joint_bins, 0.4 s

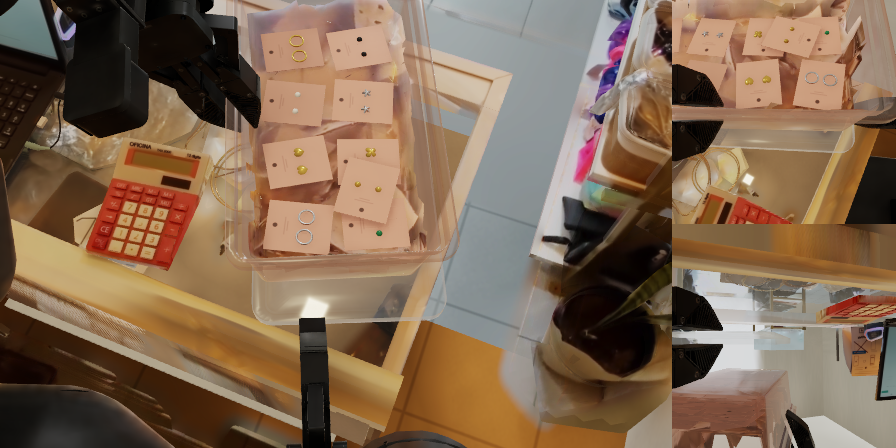R joints 60 -21 24 -123 87 27 -34, 216 -163 63, 100 7 -5, 5 0 100, 12. L joints -72 23 -68 -103 -15 -11 -85, 389 -92 198, 3 -37 -93, -8 93 -37, 12. Camera 18 -186 731, 43 0 -90, 3 -100 1

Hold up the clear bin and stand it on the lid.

126 129 130 129 131 128 131 0 128 128 128 128 128 128 128 0
